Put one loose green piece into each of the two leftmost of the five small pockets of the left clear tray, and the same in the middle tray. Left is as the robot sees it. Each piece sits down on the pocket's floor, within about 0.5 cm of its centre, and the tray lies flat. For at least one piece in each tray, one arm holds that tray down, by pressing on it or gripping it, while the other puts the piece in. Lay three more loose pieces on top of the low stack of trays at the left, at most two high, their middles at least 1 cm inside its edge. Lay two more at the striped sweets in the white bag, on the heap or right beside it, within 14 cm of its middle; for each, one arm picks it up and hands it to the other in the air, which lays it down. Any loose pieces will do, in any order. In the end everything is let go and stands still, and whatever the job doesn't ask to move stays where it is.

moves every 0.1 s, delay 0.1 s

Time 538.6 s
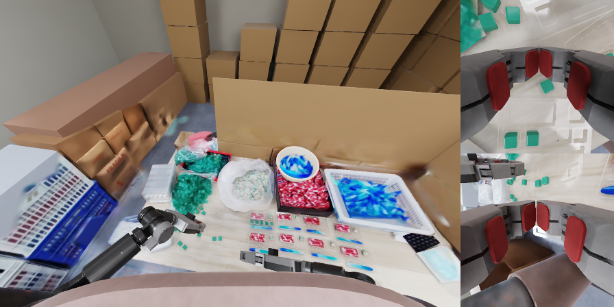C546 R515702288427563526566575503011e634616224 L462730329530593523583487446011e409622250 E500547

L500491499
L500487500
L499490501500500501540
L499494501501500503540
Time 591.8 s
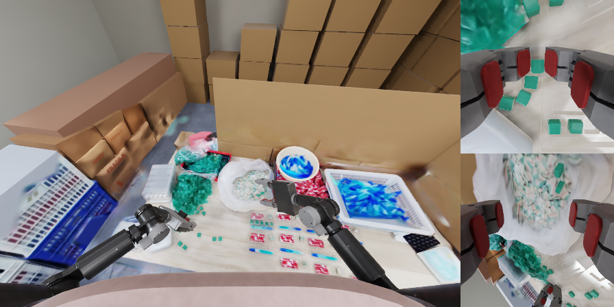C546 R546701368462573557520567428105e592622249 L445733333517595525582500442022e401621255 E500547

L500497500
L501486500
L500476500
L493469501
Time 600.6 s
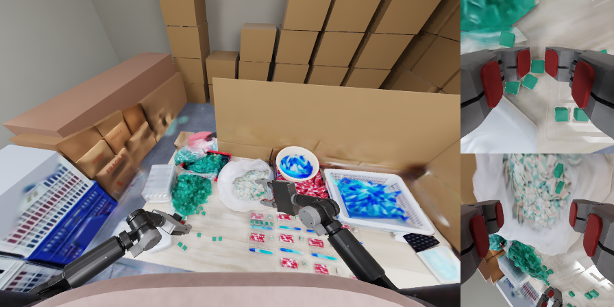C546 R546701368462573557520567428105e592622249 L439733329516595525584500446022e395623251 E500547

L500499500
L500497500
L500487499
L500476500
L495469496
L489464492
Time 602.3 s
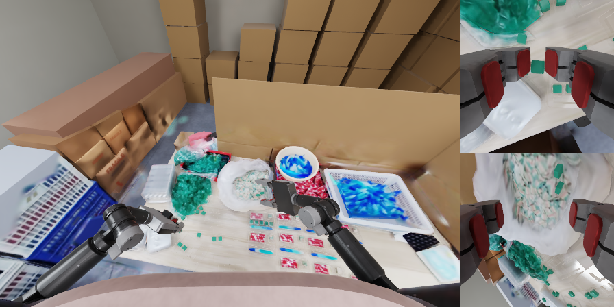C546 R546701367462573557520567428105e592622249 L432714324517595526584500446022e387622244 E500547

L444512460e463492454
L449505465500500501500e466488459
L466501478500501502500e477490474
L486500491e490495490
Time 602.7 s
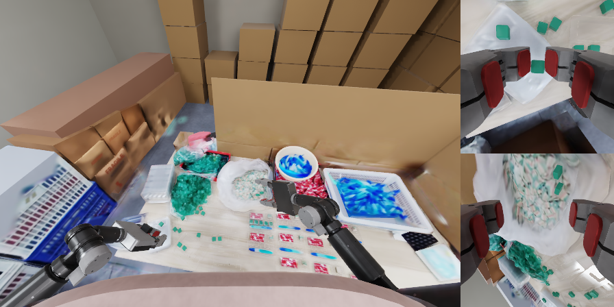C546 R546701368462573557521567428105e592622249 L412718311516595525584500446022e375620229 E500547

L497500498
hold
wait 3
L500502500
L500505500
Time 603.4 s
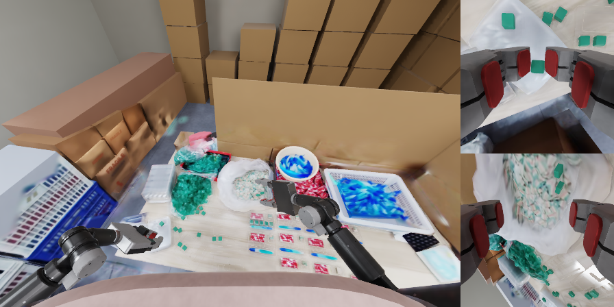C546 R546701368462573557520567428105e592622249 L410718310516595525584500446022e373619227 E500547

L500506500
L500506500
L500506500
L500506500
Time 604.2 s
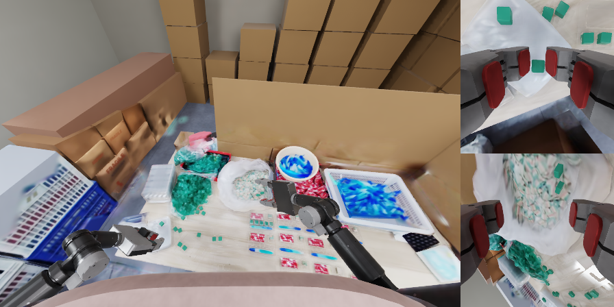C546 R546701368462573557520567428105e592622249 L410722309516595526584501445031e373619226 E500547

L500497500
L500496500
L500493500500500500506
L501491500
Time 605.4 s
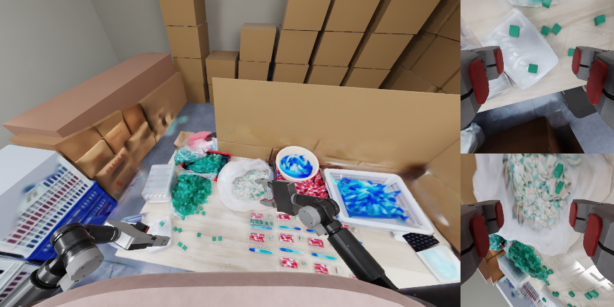C546 R546701368462573557520567428105e592622249 L413705310512596527591501458106e378621228 E500547

L505492502501495499500
L503497500
Le504501500
hold
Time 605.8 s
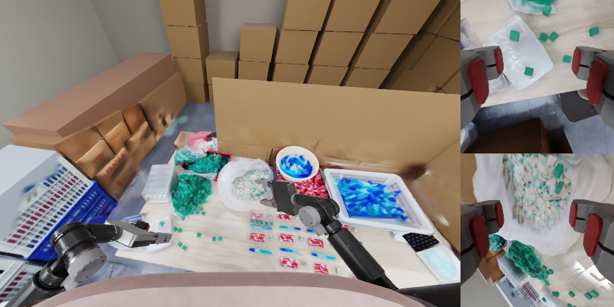C546 R546701368462573557520567428105e592622249 L415702311511595529593500463106e382623229 E500547

hold
hold
L502503500e503501502
L509509501499498500500e509503504
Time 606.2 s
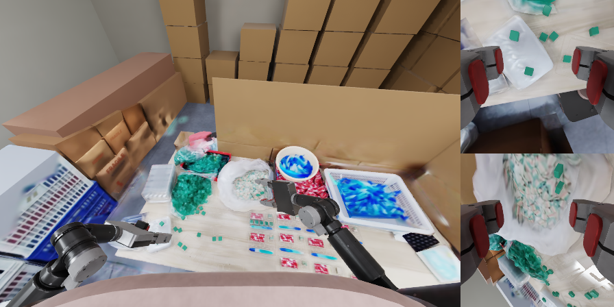C546 R546701368462573557520567428105e592622249 L415702311511595529593500463106e384623229 E500547

L518517502497495500500e517504508
L528522505497494500500e524505511
L536524507498495500500e529505512
L543523508499495500500e532504513
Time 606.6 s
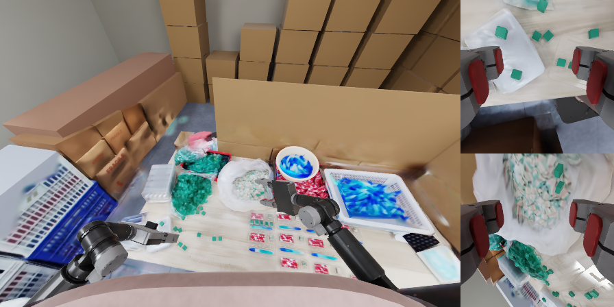C546 R546701368462573557520567428105e592622249 L424710312509596526596499470106e391625232 E500547

L548521510499496500500e535502515
L551516511500497500500e535500516
L552511512502498500500e534498515
L549506512e530496514
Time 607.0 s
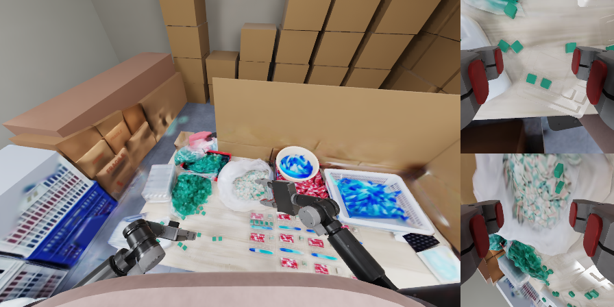C546 R546701368462573557520567428105e592622249 L444719316507596526597499476106e405625238 E500547

L542502511502500500500e526495513
L533499510503500500500e519496509
L520499506e512497505
L507499502e505499501
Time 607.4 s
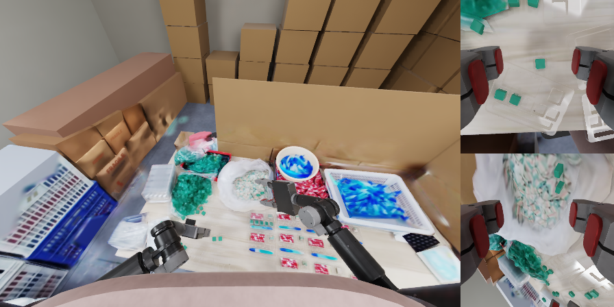C546 R546701368462573557520567428105e592622249 L459720320507596529597500477106e414624243 E500547

L502499501
hold
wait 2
L500503500500501500460
L499507501500501500460
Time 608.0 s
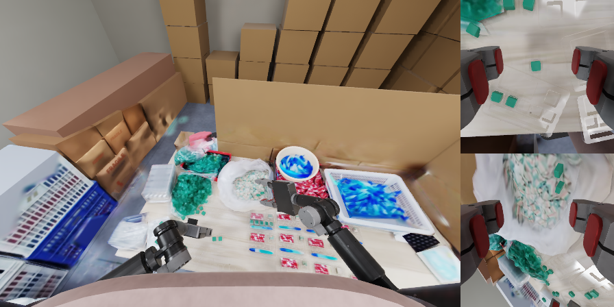C546 R546701368462573557520567428105e592622249 L461720320507595529597500476087e416623243 E500547

L499508501500501500480
L499509501500501500486
L499509500500501500519
L499508500
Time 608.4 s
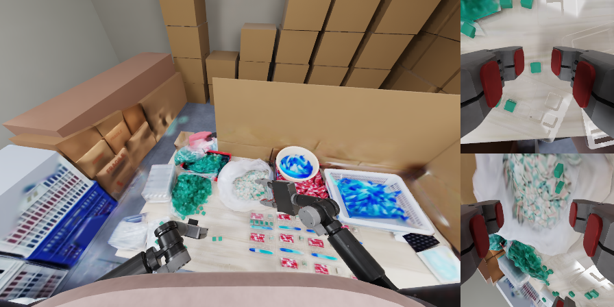C546 R546701368462573557520567428105e592622249 L461723321508595529597500475042e415623244 E500547

L499508501500500500505
L499508501
L499508500
L500508500
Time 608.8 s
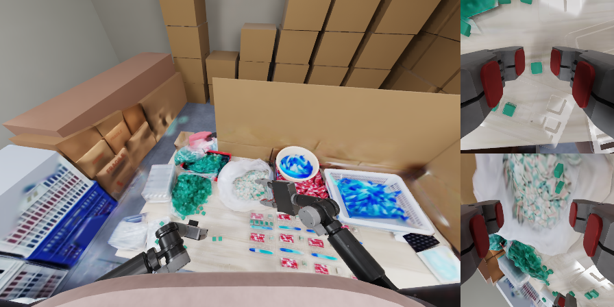C546 R546701368462573557520567428105e592622249 L461727321508595529597500474041e414624244 E500547

L500508500500500500505
L500508500500501500505
L499506500500500500492
L499504501500500500493
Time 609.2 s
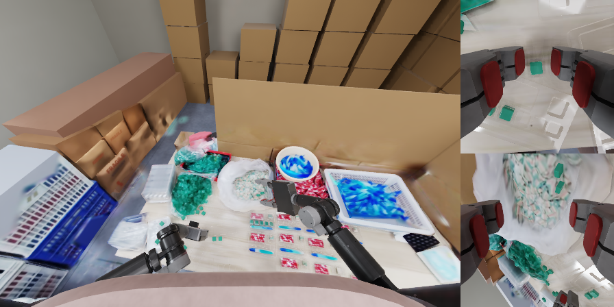C546 R546701368462573557520567428105e592622249 L461730321508595529596500474038e414623245 E500547

L500503500
L500502500
L500502500500500500493
hold
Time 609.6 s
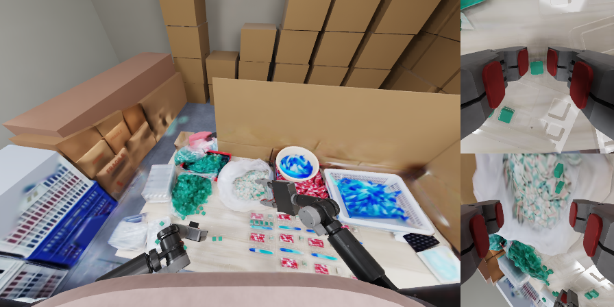C546 R546701368462573557520567428105e592622249 L461732321508595529596500474028e414623245 E500547

L500500501
L500501500
L500501500500500500491
L500501500500500500492
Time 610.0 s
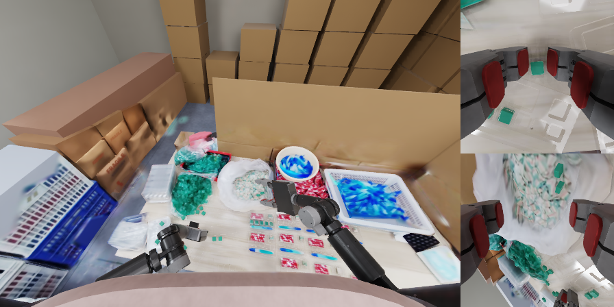C546 R546701368462573557520567428105e592622249 L461732321508595529596500474026e414623245 E500547

hold
hold
hold
hold
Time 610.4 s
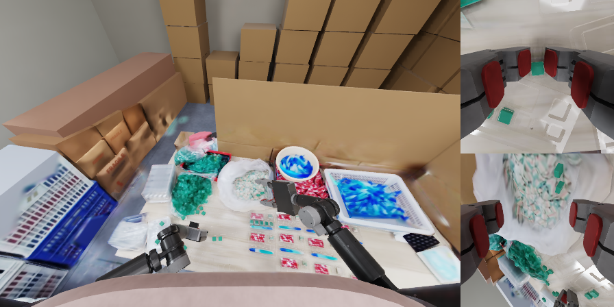C546 R546701368462573557520567428105e592622249 L461732321508595529596500474021e414623245 E500547

L500499500
L500497500
L501488500
L500479500
L495473500
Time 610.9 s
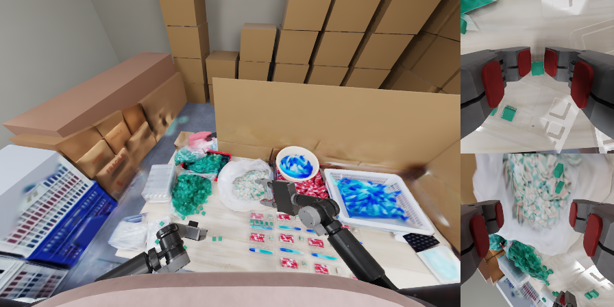C546 R546701368462573557520567428105e592622249 L460729321508595529597500474021e414624245 E500547

L490470500
L489469499
L490470499
L491475499
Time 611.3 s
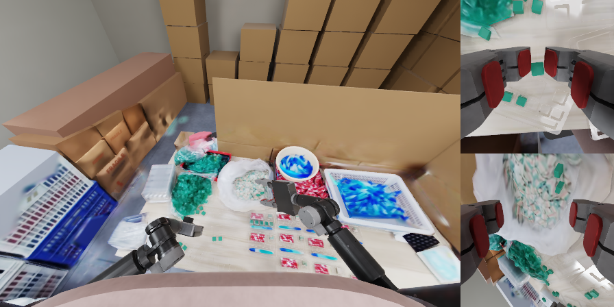C546 R546701368462573557520567428105e592622249 L456716321508595529597500474021e412624243 E500547

L493479500
L496489500
L499497500
hold
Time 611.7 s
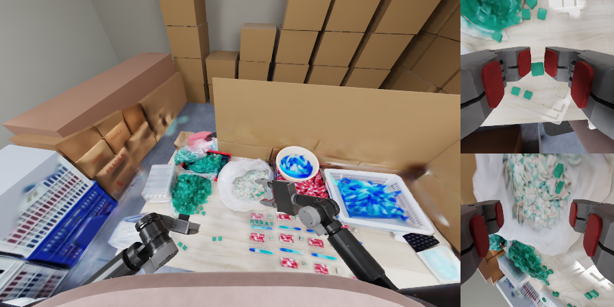C546 R546701368462573557520567428105e592622249 L453709321508595529597500475021e411624242 E500547

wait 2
L492505497499500500500e495501497
L469517491497500500500e481503490
L440527487496499499500e464504481
L419524489e453501476
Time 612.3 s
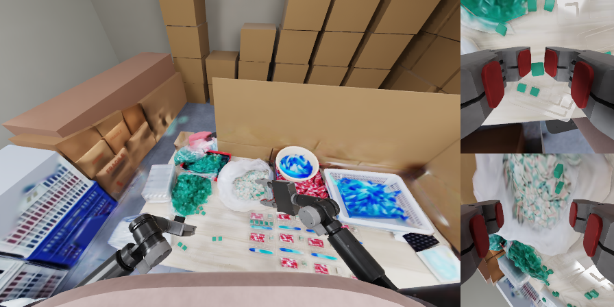C546 R546701368462573557520567428105e592622249 L445714319509596527596498474021e406625240 E500547

L413513497501499501500e452497476
L423502504504499502500e459494480
L449496505503500501500e474495487
L479498501e490498495
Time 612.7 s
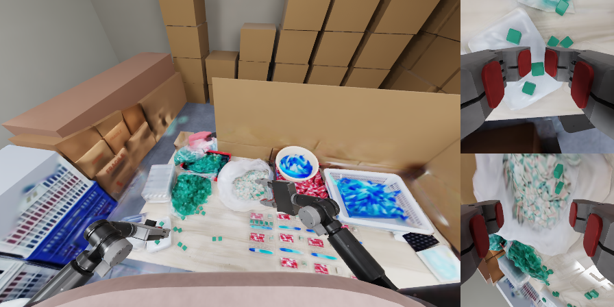C546 R546701368462573557520567428105e592622249 L413718318508595529597500474021e389624231 E500547

L496499500
hold
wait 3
L500503500
L500506500
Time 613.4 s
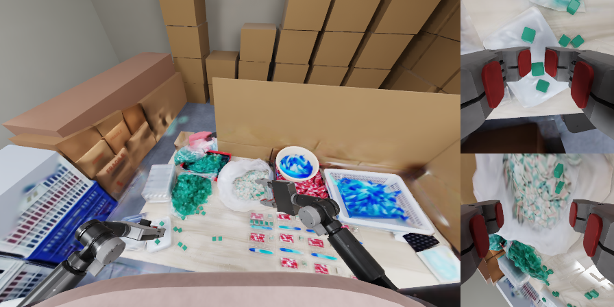C546 R546701368462573557520567428105e592622249 L409718319508595529597500474021e387623230 E500547

L500507500
L500507500
L500507500
L500507500
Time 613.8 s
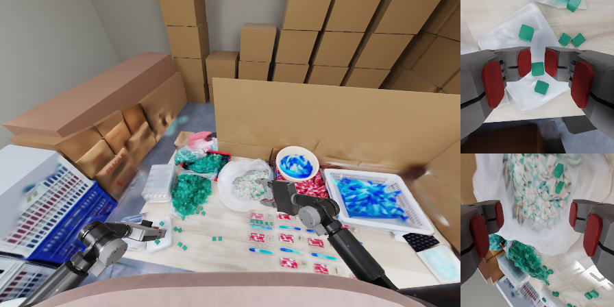C546 R546701368462573557520567428105e592622249 L410721318508595529596500474021e387624230 E500547

L500503500500500500509
L500500500500500501509
L500499500500500501509
L500499500500500500511
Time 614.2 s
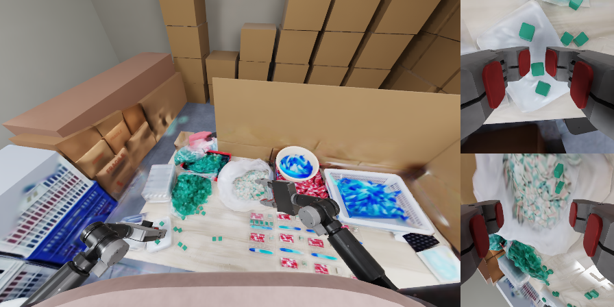C546 R546701368462573557520567428105e592622249 L410722318507595529596501474031e387624230 E500547

L500497500
L500495500
L500493500500500500507
L500491500
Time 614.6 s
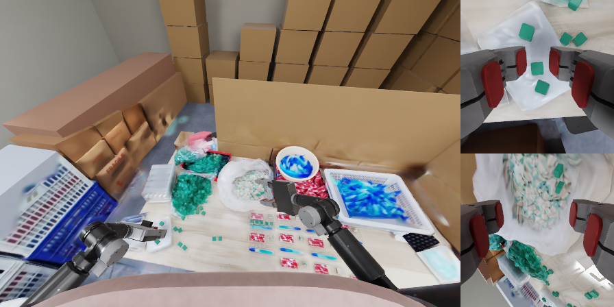C546 R546701368462573557520567428105e592622249 L410721318507595529597500474038e387624230 E500547

L500487500500500500540
L500484500500500500540
L500481501501500500540
L500478501501500500533
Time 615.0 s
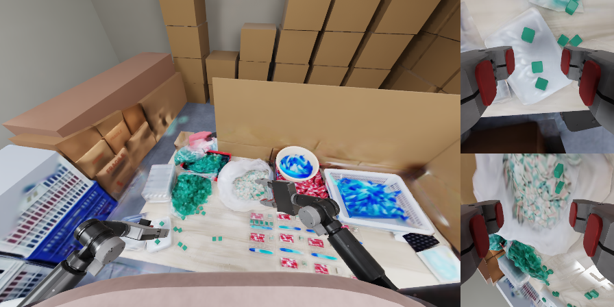C546 R546701368462573557520567428105e592622249 L410715318507595529597500474084e387624230 E500547

L501477501500500500514
L501478500
L501481501
L500484501
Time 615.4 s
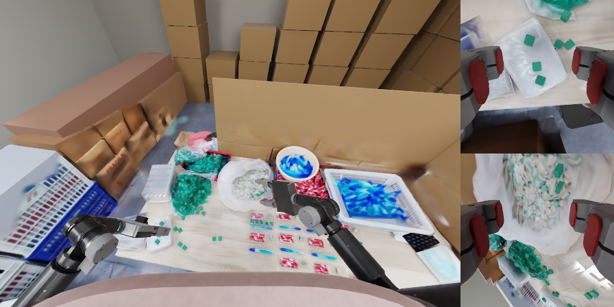C546 R546701368462573557520567428105e592622249 L410706318507595529597500474106e387624232 E500547

L500491501
L501498501
hold
hold
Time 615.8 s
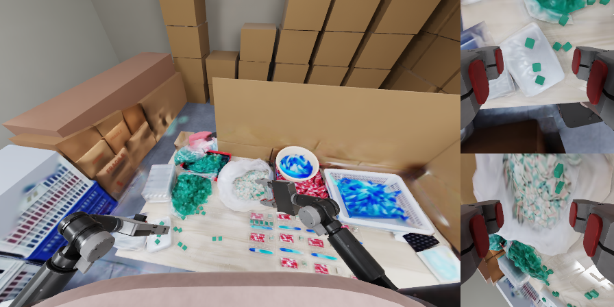C546 R546701368462573557520567428105e592622249 L410703318507595529597500474106e387624233 E500547

hold
hold
hold
hold
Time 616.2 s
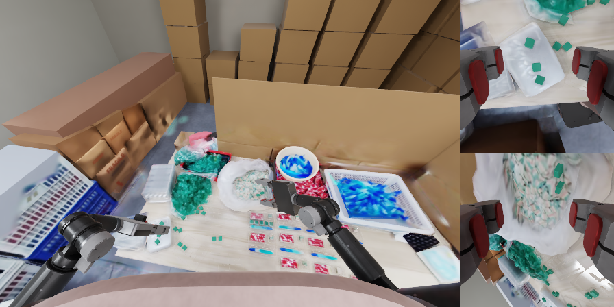C546 R546701368462573557520567428105e592622249 L410703318507595529597500474106e387624233 E500547

hold
hold
hold
hold
